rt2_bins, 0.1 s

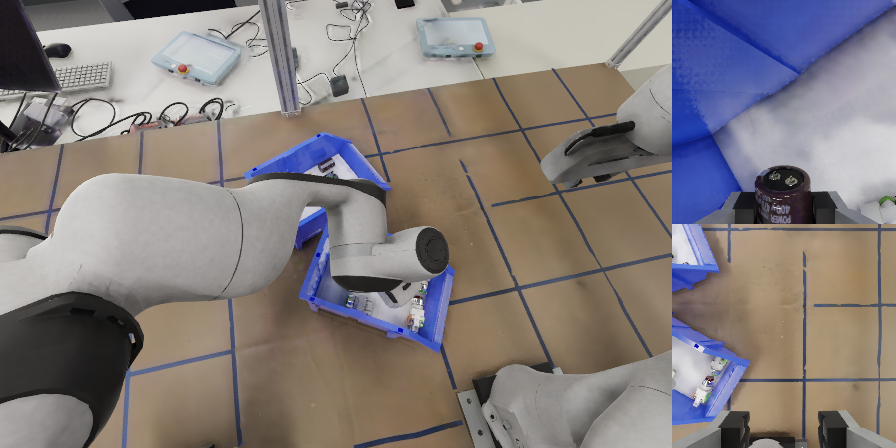R 325 -423 396, 0 -1 -100, -1 -100 1, 37. L 341 -93 99, 24 26 -93, -85 -42 -33, 28. Camera 152 9 799, 40 -9 -91, -21 -98 0

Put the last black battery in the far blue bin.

0 128 128 128 128 128 128 133 132 130 144 127 129 133 255
